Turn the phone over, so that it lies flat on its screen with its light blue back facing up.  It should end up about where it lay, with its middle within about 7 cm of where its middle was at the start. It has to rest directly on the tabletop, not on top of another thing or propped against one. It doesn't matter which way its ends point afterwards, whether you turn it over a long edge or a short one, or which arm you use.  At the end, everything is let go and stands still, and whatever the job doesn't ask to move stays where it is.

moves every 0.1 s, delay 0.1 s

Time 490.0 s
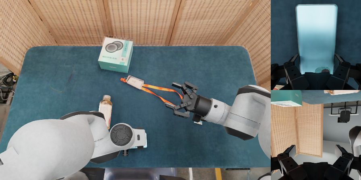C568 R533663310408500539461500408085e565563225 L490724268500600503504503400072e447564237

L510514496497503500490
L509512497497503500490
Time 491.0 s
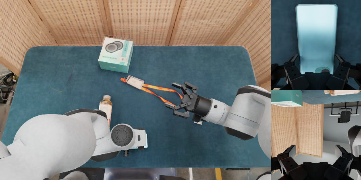C568 R533664310408500539461500408085e565563225 L490725267500600502504502400072e448565239

L508510497497503500490
L508510497497503500490
L508510497497503500490
L508510497497503500490
L508510497497503500490
L507509497497503500490
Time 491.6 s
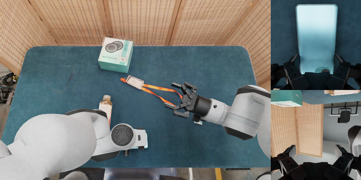C568 R533664310408500539461500408085e565563225 L491725268500600501504501400072e449565241

L505508497498503500490
L503506498
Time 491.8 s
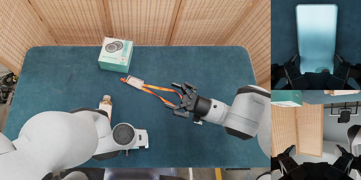C568 R533664310408500539461500408085e565563225 L492726267500600500503500400072e450566242

L501503498
hold
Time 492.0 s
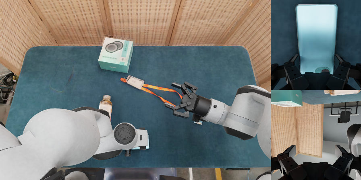C568 R533664310408500539461500408085e565563225 L492727267500600500503500400072e450566243

hold
L498500501
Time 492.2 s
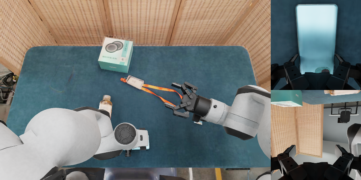C568 R533664310408500539461500408085e565563225 L493727267500600500502500400072e450567243

L498500501
hold
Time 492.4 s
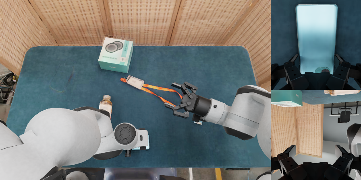C568 R533664310408500539461500408085e565563225 L492727267500600500502500400072e450567243

hold
hold
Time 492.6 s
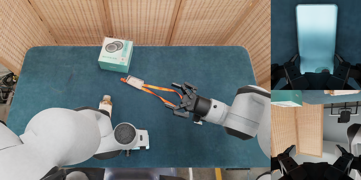C568 R533664310408500539461500408085e565563225 L492727267500600500502500400072e450567243

hold
hold
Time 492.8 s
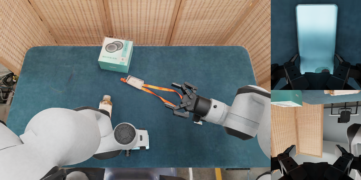C568 R533664310408500539461500408085e565563225 L492727267500600500501500400072e450567243

hold
hold
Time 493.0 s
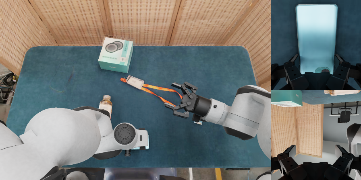C568 R533664310408500539461500408085e565563225 L492727267500600500501500400072e450567243

L500499499500499500514
L500499499500499500513
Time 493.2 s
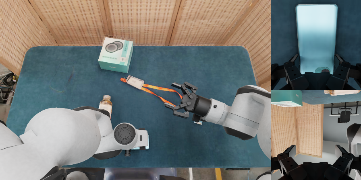C568 R533664310408500539461500408085e565563225 L492727267500600500501500400074e450567243

L500499499500499500513
L499500499500499500507
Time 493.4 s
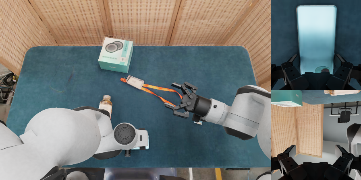C568 R533664310408500539461500408085e565563225 L492727267500600500501500400085e450567243

hold
hold
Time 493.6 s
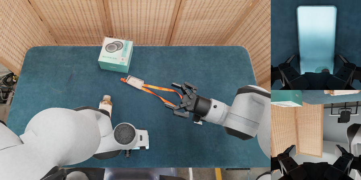C568 R533664310408500539461500408085e565563225 L492727267500600500501500400085e450567243

hold
hold
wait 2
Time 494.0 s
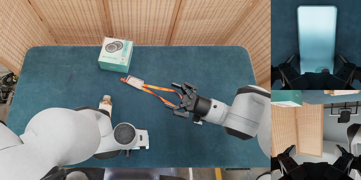C568 R533664310408500539461500408085e565563225 L492727267500600500502500400085e450567243

hold
L499485499
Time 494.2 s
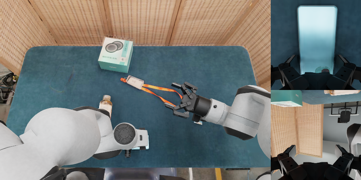C568 R533664310408500539461500408085e565563225 L493727267500600500502500400085e450567243

L499470499
L497450500e481478403
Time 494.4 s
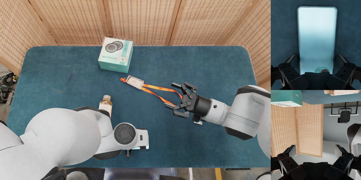C568 R533664310408500539461500408085e565563225 L495727266502600499503499400085e450566242

L490433502501502502500e470478372
L484424503503503503500e462482359
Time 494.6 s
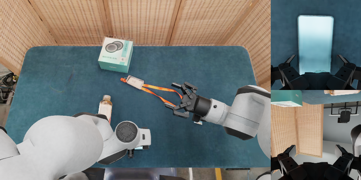C568 R533664310408500539461500408085e565563225 L496723267502600497504497400085e449564235

L485418500503503502500e455490355
L489432498504503500500e460496381
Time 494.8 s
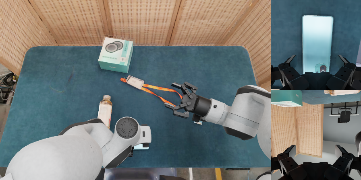C568 R533664310408500539461500408085e565563225 L494714268500600495504495400085e445561221

L492453496505503500500
L491478495504502500500
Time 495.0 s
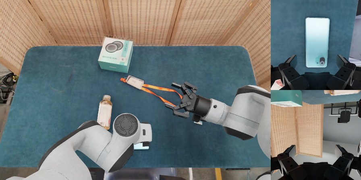C568 R533664310408500539461500408085e565563225 L494702269500600501503501400085e439561204

L490496493
L493504492
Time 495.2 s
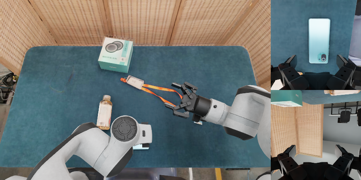C568 R533664310408500539461500408085e565563225 L493701269500600502503502400085e438561201

L495505492497501500500
L498503493
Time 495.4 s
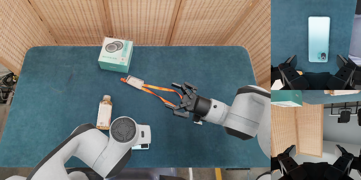C568 R533664310408500539461500408085e565563225 L493701268500600502503502400085e438561200

L498503494
L498503494
L498503494
L498503494
L498503494
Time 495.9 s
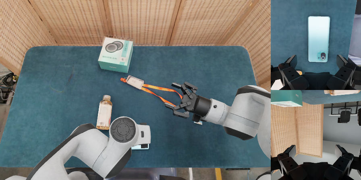C568 R533664310408500539461500408085e565563225 L493702268500600502503502400085e438561200

L498502495
L499501497
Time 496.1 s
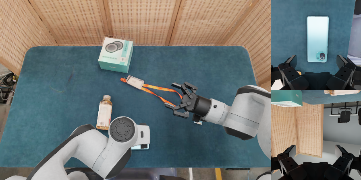C568 R533664310408500539461500408085e565563225 L492702267500600500502500400085e438561200

hold
hold
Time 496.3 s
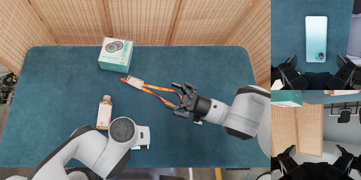C568 R533664310408500539461500408085e565563225 L492702267500600500502500400085e438561200

hold
hold
hold
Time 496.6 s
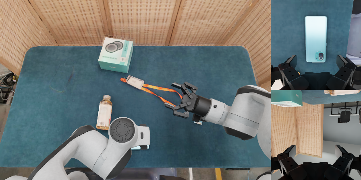C568 R533664310408500539461500408085e565563225 L492702266500600500502500400085e438562200

hold
hold
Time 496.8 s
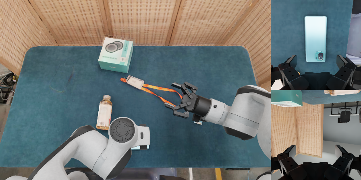C568 R533664310408500539461500408085e565563225 L492702267500600500502500400085e438562200

hold
hold
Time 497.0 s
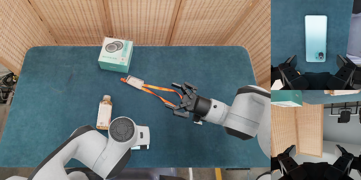C568 R533664310408500539461500408085e565563225 L492703267500600500502500400085e438562200

hold
L501499500
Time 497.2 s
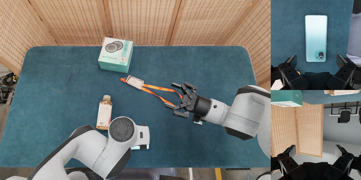C568 R533664310408500539461500408085e565563225 L492703267500600500502500400085e438562200

L501499500
hold
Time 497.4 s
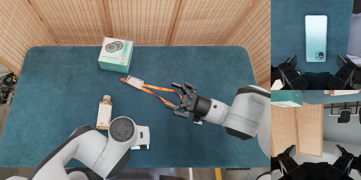C568 R533664310408500539461500408085e565563225 L492702267500600500502500400085e438562200

hold
hold
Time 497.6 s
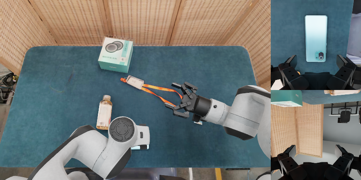C568 R533664310408500539461500408085e565563225 L492702267500600500502500400085e438562200

done
